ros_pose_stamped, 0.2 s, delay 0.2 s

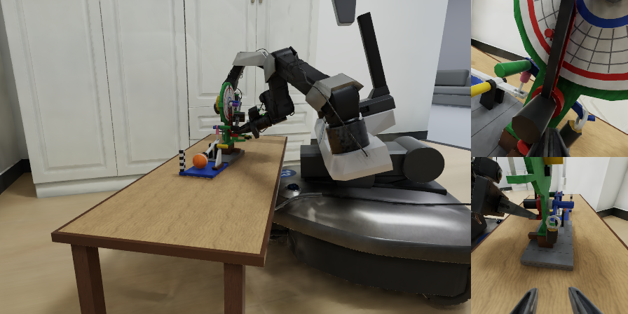R 375 -230 391, -9 82 -57, 99 10 -1, 31. L 321 -80 400, 91 7 -40, 26 -86 44, 0. Camera 76 1048 600, 21 -95 -25, -98 -21 0
right_pose: {position: {x: 0.3753, y: -0.2297, z: 0.3909}, orientation: {x: -0.596, y: -0.655, z: -0.307, w: 0.349}}
right_gripper: {position: 0.0306}
left_pose: {position: {x: 0.3210, y: -0.0795, z: 0.3998}, orientation: {x: 0.801, y: 0.239, z: 0.536, w: 0.117}}
left_gripper: {position: 0.0000}

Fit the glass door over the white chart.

right_pose: {position: {x: 0.3846, y: -0.2809, z: 0.4020}, orientation: {x: -0.623, y: -0.682, z: -0.261, w: 0.280}}
right_gripper: {position: 0.0257}
left_pose: {position: {x: 0.3148, y: -0.0880, z: 0.4016}, orientation: {x: 0.804, y: 0.232, z: 0.532, w: 0.130}}
